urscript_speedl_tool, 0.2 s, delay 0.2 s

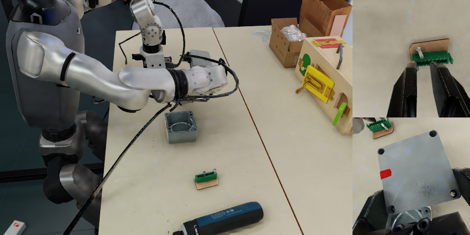R 31 504 692, -29 71 64, 92 2 40, 75. L -70 532 813, -4 99 9, -98 -2 -22, 14. Camera 580, 0 65 76, 100 -1 0

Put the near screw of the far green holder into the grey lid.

speedl(in_tool([0.000, 0.000, 0.000, 0.00, 0.00, 0.00]), a=5) # right
rq_move(63) # right
speedl(in_tool([0.000, 0.001, 0.025, -0.03, 0.00, 0.00]), a=5) # left
rq_move(208) # left
